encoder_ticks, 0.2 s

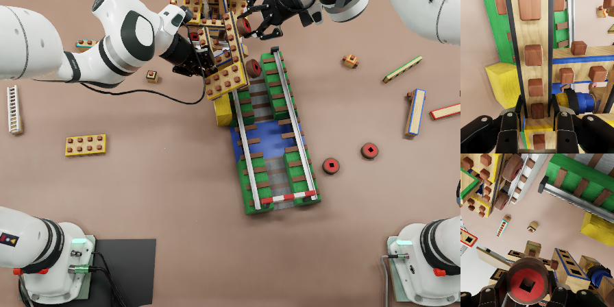R joints 16 29 18 -95 60 133 46, 579 -13 267, -6 81 -59, -84 -35 -40, 52. L joints -15 13 -23 -123 -52 148 6, 473 87 197, 0 -61 -79, -1 -79 61, 32. Camera -93 19 1035, 35 1 -94, 0 -100 -1
2229,2375,2247,970,2729,3562,2577,52,1879,2199,1786,646,1461,3734,2116,32

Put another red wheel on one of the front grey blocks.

2229,2366,2244,962,2726,3565,2583,12,1881,2202,1785,646,1448,3734,2128,0
